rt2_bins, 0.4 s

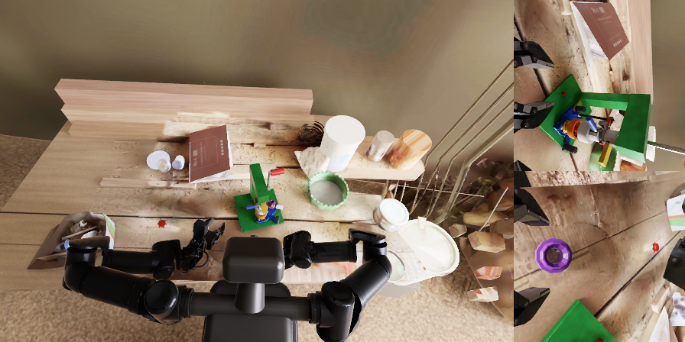R 266 23 54, 28 65 -71, 92 -40 0, 82. L 352 160 171, 84 -34 -41, -38 -93 0, 47. Camera -110 -7 1276, 56 0 -83, 4 -100 2

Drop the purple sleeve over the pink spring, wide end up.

0 128 130 126 128 128 128 58 128 128 128 128 128 128 140
